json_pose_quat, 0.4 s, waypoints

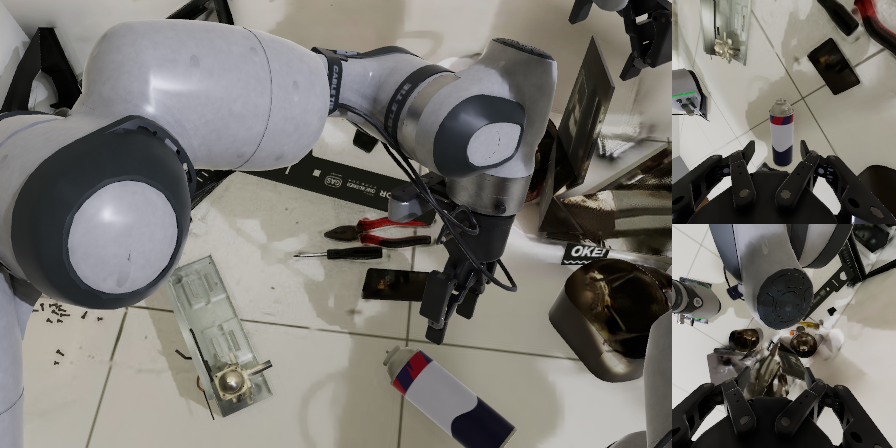R 421 -377 391, 0 0 -100, 98 22 0, 89. L 252 -188 123, -46 26 -85, 49 -73 -48, 76. Camera -79 32 976, 51 -12 -85, -22 -97 0
{"right": {"position": [0.421, -0.377, 0.391], "rotation": [0.000, 0.626, 0.780, 0.002], "gripper": 0.089}, "left": {"position": [0.252, -0.188, 0.123], "rotation": [0.203, -0.911, -0.308, 0.183], "gripper": 0.076}}

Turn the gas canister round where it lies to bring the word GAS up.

{"left": {"position": [0.243, -0.200, 0.118], "rotation": [0.218, -0.901, -0.319, 0.195], "gripper": 0.077}}
